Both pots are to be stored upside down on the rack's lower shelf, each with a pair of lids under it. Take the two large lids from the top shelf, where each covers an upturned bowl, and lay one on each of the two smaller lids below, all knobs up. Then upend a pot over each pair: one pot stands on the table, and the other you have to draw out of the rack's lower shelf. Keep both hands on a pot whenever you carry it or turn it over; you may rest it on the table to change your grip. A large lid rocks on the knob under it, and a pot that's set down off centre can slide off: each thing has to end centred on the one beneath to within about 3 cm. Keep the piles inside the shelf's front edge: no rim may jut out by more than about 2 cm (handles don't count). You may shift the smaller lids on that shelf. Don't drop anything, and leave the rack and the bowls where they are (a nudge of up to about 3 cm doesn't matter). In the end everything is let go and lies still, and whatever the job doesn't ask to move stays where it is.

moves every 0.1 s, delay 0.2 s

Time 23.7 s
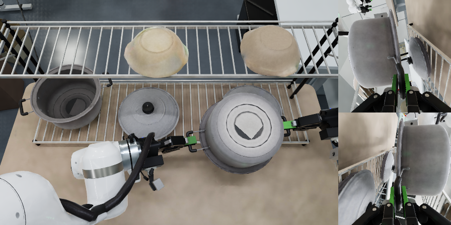C562 R587684338401516497484403483015e603602259 L517684328596516524480597512015e411593237

R517511517496514489490 L513510529494493509490
R517510517500514489490 L513509529497494511490
R516512518502513488490 L511512531499495512490
R516512518503512488490 L511512531501496513490
R517511518504511487490 L512511530502497513490
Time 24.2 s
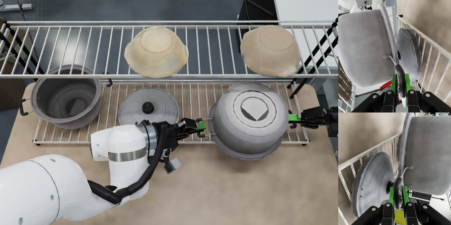C562 R596689347407532516468405498017e603600255 L525690342590532529467595498017e420598245

R517511518504511487490 L511511530502497514490
R517512519504509488490 L512511530502497513490
R517513521503508489490 L511511530503497512490
R516514522502504493490 L511513528502498508490
R514514521501502496490 L510512523501498503490
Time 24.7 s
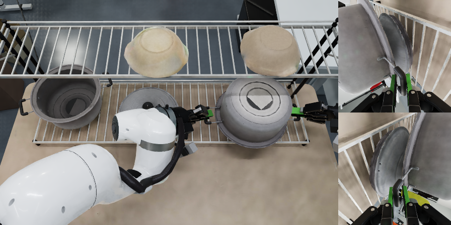C562 R604695357420549534448415500019e602597250 L532696356579550535447585500019e431606252

R511512516 L507509517
R508512510 L504508511
R506511506 L502507508
R505513505 L501509506
R505511505 L501507506
